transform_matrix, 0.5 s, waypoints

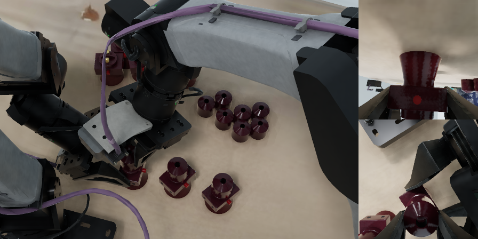R 130 134 89, -38 25 -89, 53 85 1, 28. L 124 144 42, -5 -73 -68, 100 -1 -6, 48. Camera -117 2 711, 45 12 -89, 25 -97 0
right matrix: -0.757 0.532 -0.380 0.130 0.469 0.847 0.251 0.134 0.455 0.011 -0.891 0.089; gripper: 0.028
left matrix: -0.037 0.998 -0.049 0.124 0.681 -0.011 -0.732 0.144 -0.731 -0.060 -0.679 0.042; gripper: 0.048

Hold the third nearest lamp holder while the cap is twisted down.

right matrix: -0.680 0.644 -0.351 0.131 0.580 0.765 0.279 0.135 0.448 -0.013 -0.894 0.074; gripper: 0.000
left matrix: -0.017 0.999 -0.047 0.127 0.712 -0.021 -0.702 0.150 -0.702 -0.046 -0.710 0.036; gripper: 0.003
